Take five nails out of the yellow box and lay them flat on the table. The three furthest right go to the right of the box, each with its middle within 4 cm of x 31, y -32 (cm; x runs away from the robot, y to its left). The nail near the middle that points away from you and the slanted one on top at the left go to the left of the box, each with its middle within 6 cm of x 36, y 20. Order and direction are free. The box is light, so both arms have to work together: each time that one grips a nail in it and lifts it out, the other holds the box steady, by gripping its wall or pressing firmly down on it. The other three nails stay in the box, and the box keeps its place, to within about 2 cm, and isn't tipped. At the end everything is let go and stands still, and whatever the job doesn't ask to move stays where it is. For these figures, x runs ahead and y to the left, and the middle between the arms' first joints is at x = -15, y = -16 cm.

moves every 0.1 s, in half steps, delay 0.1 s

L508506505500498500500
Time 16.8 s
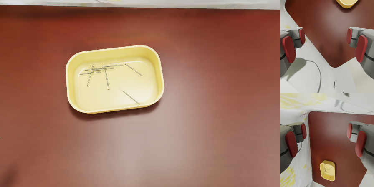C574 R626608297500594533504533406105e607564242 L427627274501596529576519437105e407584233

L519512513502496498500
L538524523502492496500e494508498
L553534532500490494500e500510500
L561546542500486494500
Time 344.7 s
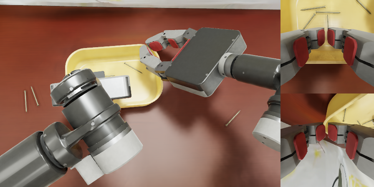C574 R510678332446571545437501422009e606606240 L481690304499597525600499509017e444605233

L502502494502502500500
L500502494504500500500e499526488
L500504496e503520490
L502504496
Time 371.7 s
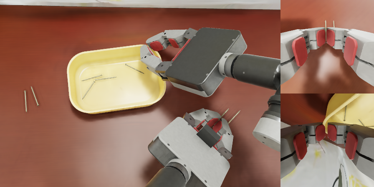C574 R510678332446571545437501422009e606606240 L557683285551571548568500427010e457634206

L531522512502508496500
L517518509
L500516504
L500510500e509502489
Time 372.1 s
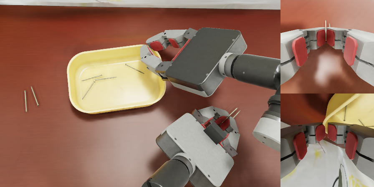C574 R510678332446571545437501422009e606606240 L562687287555569546564500423010e459635204

Le509502489
hold
hold
hold
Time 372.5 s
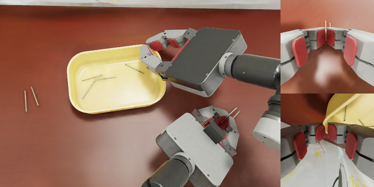C574 R510678332446571545437501422009e606606240 L562688287555569546564500423010e459635203

L500500500500500500511
L500500500500500500511
hold
hold
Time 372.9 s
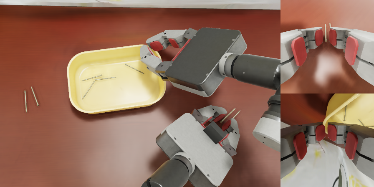C574 R510678332446571545437501422009e606606240 L562688287555569546564500423021e459635203

hold
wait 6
L494490496498496502489
L487480493498494502489
L475466492496488502500
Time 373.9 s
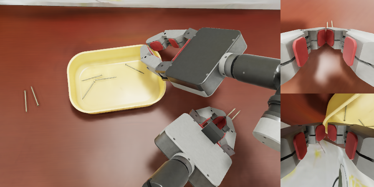C574 R510678332446571545437501422009e606606240 L560687287553571547566501425009e460635203

L459458491494484504500
L438454499492482503500
L416458506490478503500
L407458511490474503500
